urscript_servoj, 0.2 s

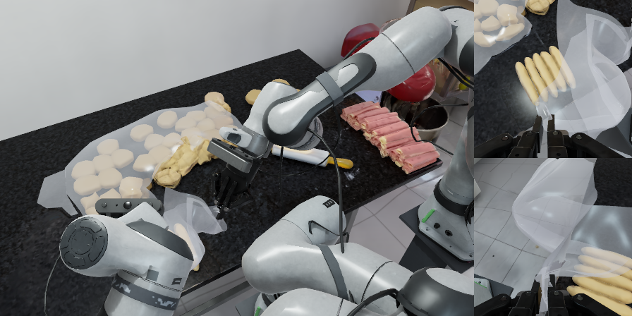R joints 41 18 29 -115 55 154 -87, 211 377 254, -25 66 -71, 95 31 -4, 10. L joints 13 -71 57 -152 26 103 69, 159 580 300, 40 -25 -88, -50 -86 2, 9. Camera -327 629 1057, 61 -34 -72, -49 -87 0
servoj([0.7176, 0.3131, 0.5031, -1.9986, 0.9545, 2.6825, -1.5207]) # right
rq_move(225) # right
servoj([0.2231, -1.2332, 1.0026, -2.6615, 0.4616, 1.8053, 1.1997]) # left
rq_move(229) # left

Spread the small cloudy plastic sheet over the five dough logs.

servoj([0.7900, 0.2717, 0.4615, -2.0280, 0.7986, 2.7124, -1.3411]) # right
rq_move(254) # right
servoj([0.2275, -1.1547, 1.0642, -2.6238, 0.4542, 1.7907, 1.1334]) # left
rq_move(255) # left
